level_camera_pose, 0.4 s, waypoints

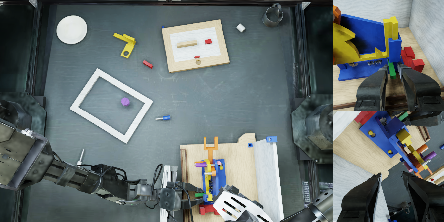R 162 710 -56, -8 93 35, -80 -27 54, 31. L 92 811 -72, 95 31 -8, -8 -1 -100, 14. Camera 857, 0 98 20, 100 0 0
R541677236492593535420473554031 L523703232595531492492499400014

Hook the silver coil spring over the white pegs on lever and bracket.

L519703233594532492492499400011
